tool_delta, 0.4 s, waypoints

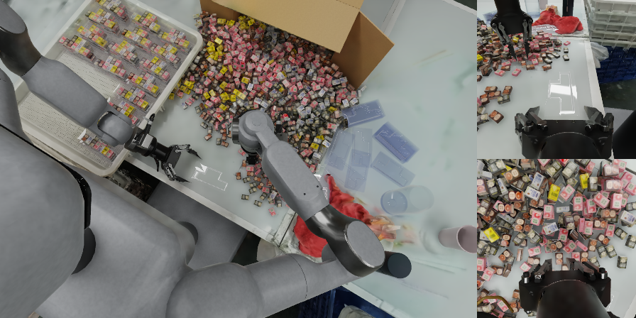R 44 982 245, 0 100 1, -4 1 -100, 27. L -151 988 202, 71 64 -29, -38 0 -93, 88. Camera 1007, 0 97 24, 100 0 0

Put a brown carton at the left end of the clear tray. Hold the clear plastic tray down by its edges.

R500501507500500499499 L495501504500500500500
